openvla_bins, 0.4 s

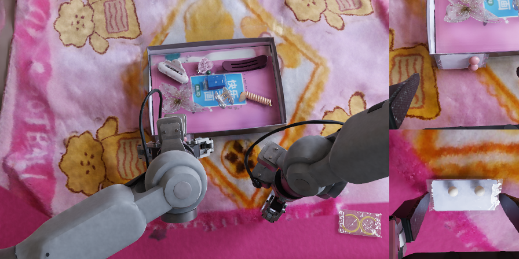R 183 158 1057, 0 34 94, 53 -80 28, 79. L -41 27 1015, -4 -15 99, 100 -8 3, 100. Camera 1055, 0 -34 -94

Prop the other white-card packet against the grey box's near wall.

126 108 104 154 118 153 183 128 128 128 128 128 128 255
